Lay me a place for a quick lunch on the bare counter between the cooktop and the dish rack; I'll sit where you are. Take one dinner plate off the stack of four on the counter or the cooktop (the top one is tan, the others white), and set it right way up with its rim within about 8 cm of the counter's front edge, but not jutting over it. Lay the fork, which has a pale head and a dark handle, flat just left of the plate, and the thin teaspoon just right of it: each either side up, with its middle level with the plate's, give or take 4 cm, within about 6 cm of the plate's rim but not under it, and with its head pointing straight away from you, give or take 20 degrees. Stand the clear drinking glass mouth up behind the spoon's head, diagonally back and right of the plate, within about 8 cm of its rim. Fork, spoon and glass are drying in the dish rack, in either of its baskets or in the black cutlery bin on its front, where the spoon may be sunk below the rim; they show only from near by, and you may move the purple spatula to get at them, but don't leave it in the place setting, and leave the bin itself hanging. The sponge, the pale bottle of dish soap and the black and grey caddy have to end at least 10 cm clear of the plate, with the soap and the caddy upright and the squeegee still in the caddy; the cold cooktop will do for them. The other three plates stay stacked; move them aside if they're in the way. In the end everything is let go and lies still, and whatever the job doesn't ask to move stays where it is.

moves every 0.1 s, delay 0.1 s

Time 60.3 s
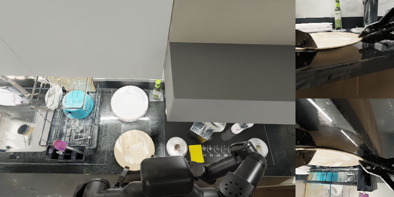C564 R512815301414534538469406513006e621726285 L476814286537534586486594469006e400728217

R501502497500500499510 L499502500500500500510
R503503500 L497502500
R502503499 L497503500
R502502500 L498502500
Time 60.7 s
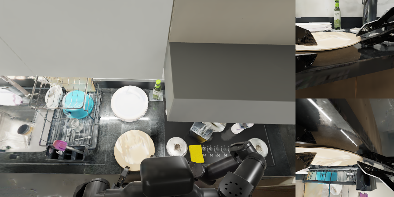C564 R511814300414534538469406513017e621727285 L476814285538534586487594469017e400728217

R502502500 L498501500
R501502500
hold
hold
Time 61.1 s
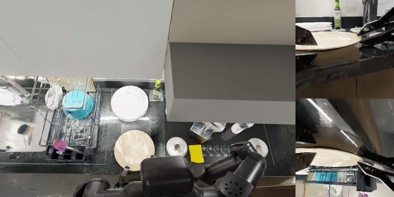C564 R512815300414534538468406513017e621726284 L476815285537534586487594468017e400727217

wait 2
R510498495 L495498489
R520496491 L491496479
R523485491 L490483474
R520474493 L492470476
R520461499502499501540 L484460487494500502540
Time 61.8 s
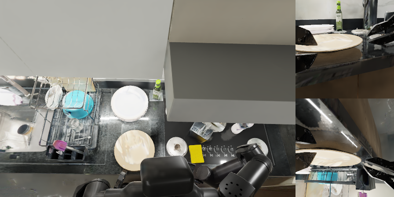C564 R519811296414535538468406513017e627722281 L472809279537533587486594469017e396722218

R520453504505498501540 L475457498489499503540
R523461513509498501540 L472465507488499504540
R525472516510497501540e521475476 L473477509488499504527
R526478517511497500540e518478474 L473481512489499504516
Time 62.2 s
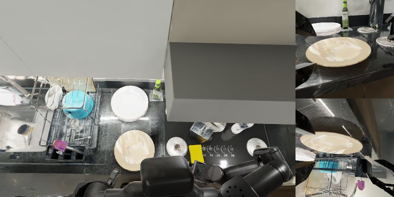C564 R527796297412530537469405505062e637709274 L461796279532548582483588455060e387705230

R518486515508499500529 L485487509494501503507
R517486514508499500515 L485486510494501503500
R521481513510497501505 L476485511490498504500
R527479516511497500500 L475478518490500504500
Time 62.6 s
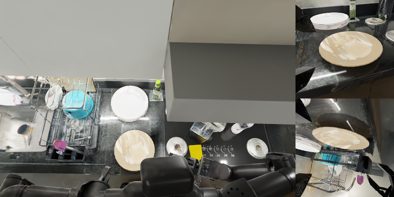C564 R535790301410525537470405492097e642703267 L451791281527561575480580443071e384689247

R518486512507498500500 L485485513495501503500
R518486513508499500500 L482484516496501504500
R521481513510497500500 L476485512490498503500
R527479517511497500500 L471478519491499505500
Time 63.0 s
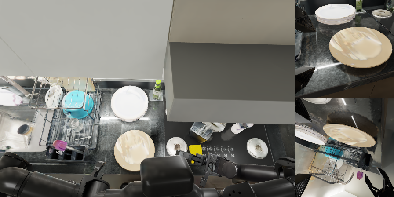C564 R543783305409521535471407479098e645698259 L443786285524571566479570432071e389669262

R517485515508498500500 L481484515496500505500
R517486514508499500500 L480485514495500504500
R521480513510497501500 L477485512490499503500
R527478517512497501500 L466480520491500507500
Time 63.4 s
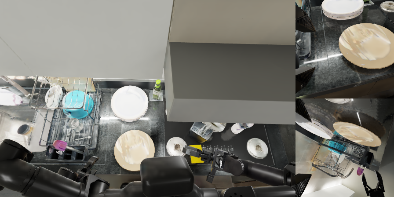C564 R551777309407516534472410467098e647696252 L434781288519580556478559423071e401648267

R518485513508498500500 L478485515496500505500
R518486512508498500500 L479485515496500505500
R522481513510497500500 L476485512490499504500
R526479517511497500500 L468481518490500506500
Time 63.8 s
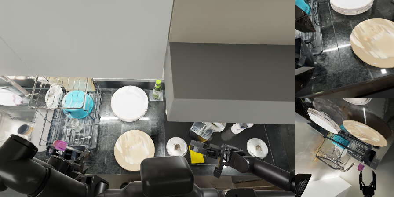C564 R559771313406511531475414455098e647695247 L425775293513588546476548415071e414633267

R517485512508498500500 L478487514495500504500
R507494507503500500500 L479487513495500504500
R501497502 L476485511490498504500
R500498501 L468481518490499506500
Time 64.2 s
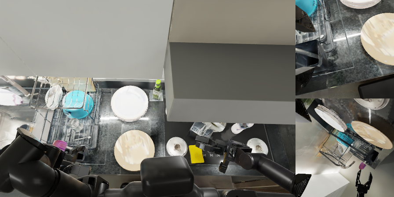C564 R565766317405509530476418448098e647695245 L415770297508594534476535410071e423626266

L480487513495500504500
R500498501 L480488512494500503500e500497493
R500498501 L477486510489499503500e498498493
L472482519492499504500
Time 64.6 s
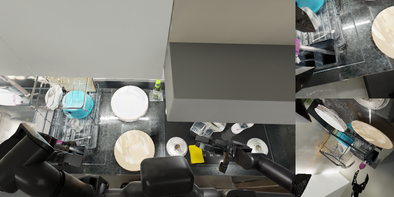C564 R565766317405508530476418448098e647695245 L405764300502598521476521405071e428624266

L483489512495499503500
L485492508495499503500
L487493505494500502500e494502498
L485492507495500502500e491503496
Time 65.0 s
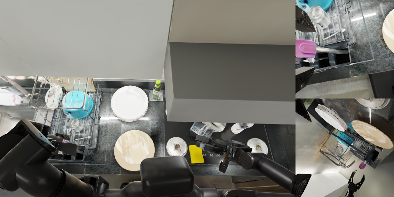C564 R565766317405508530476418448098e647695245 L396759304497599511477510403071e428624267

L491494508497500501500
L493495507497500501500
L495497503497500501500
L495498503497500501500e493503497
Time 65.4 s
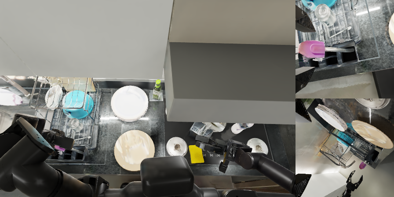C564 R565766317405508530476418448098e647695245 L392757307495600506477505403071e426625266

L496498502497500500500e492503496
L496497506499500500500
L495497504498500501500
L498499502
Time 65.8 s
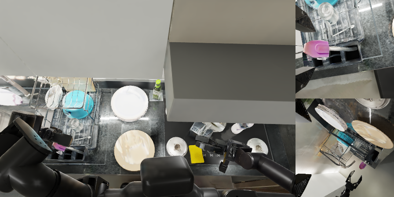C564 R565766317405508530476418448098e647695245 L389755308493600502478501402071e425625266

Le496501497
Le496501496
L502501501
L502501500
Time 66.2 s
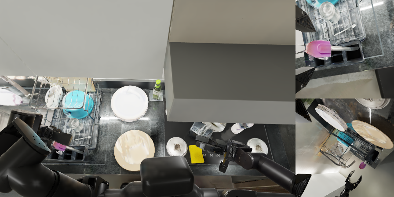C564 R565766317405508530476418448098e647695245 L388755308492600501478500402071e424626266

L502501499
L502501499
hold
hold
hold
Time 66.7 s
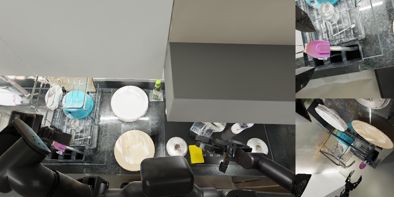C564 R565766317405508530476418448098e647695245 L389755308493600501478500403071e423626266

hold
L499515500
L498530501
L500536498
L500531497
L500524498
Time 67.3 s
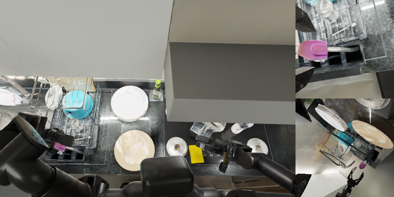C564 R565766317405508530476418448098e647695245 L388765309492600502478500403071e419630270

L500514499e490508502
L499511500e491507501
L499511501
L499511500
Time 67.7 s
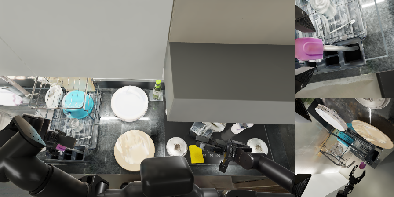C564 R565766317405508530476418448098e647695245 L388771308493600501478500403071e416634272

L498510500
L499509501
L499508501
L498508500
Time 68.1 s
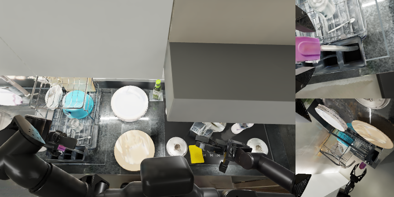C564 R565766317405508530476418448098e647695245 L388775308493600501478500403071e414636273

L498508500
L498505500
L499502501500500500460
L498500501500500500460
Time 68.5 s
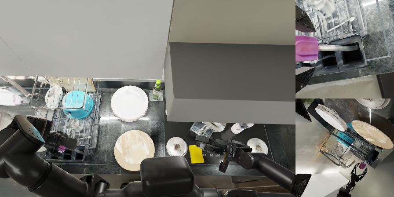C564 R565766317405508530476418448098e647695245 L388777308493600501478500403067e413638274

L499500501500500500460
L499500500500500500460
L499500500500500500460
L499500500500500500460
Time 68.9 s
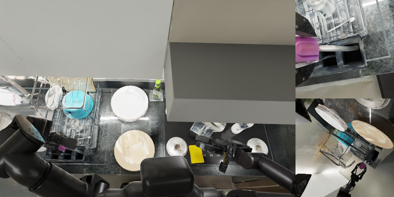C564 R565766317405508530476418448098e647695245 L388777308493600501478500403052e413638274

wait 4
L499484500
L499468500
L498458503
L499457503
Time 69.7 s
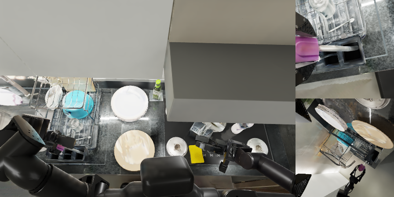C564 R565766317405508530476418448098e647695245 L388770308494600500478499403052e416634271

L499457502
L498457503e511482474
L497457504e509484473
L498457505
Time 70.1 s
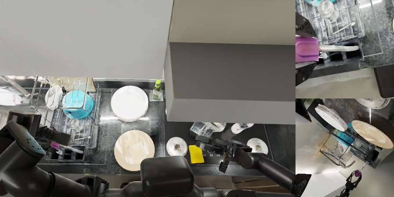C564 R565766317405508530476418448098e647695245 L388754307494600500477498403052e421626263

L488460503502499502490
L478463502501498504490
L469477500501497506490
L464490500501497507490e491503492
